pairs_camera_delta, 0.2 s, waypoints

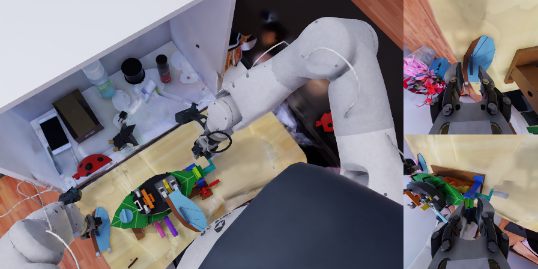R -8 63 1034, -34 50 80, 75 -36 55, 23. L -358 306 1100, 5 30 95, 92 -38 7, 33. Camera 1150, 0 -30 -95

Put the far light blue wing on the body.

R: position x=+0 y=+0 z=+0 grip=+1 | L: position x=+2 y=+3 z=+7 rotation rx=+0.0 ry=+0.2 rz=-0.1 grip=+1
